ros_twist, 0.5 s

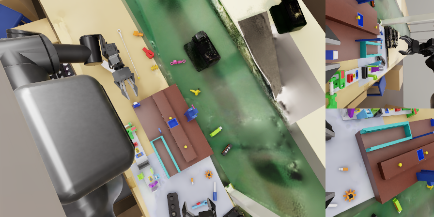R 200 -331 151, 20 55 -81, 94 -34 0, 83. L 172 186 126, -7 -96 -26, -100 7 -1, 29. Camera 192 -67 973, 8 16 -98, 88 -48 0

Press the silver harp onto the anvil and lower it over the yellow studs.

right_twist: {linear: {x: 0.000, y: 0.000, z: 0.000}, angular: {x: 0.00, y: 0.00, z: 0.00}}
right_gripper: {position: 0.082}
left_twist: {linear: {x: 0.001, y: -0.001, z: 0.000}, angular: {x: 0.00, y: 0.00, z: 0.00}}
left_gripper: {position: 0.029}
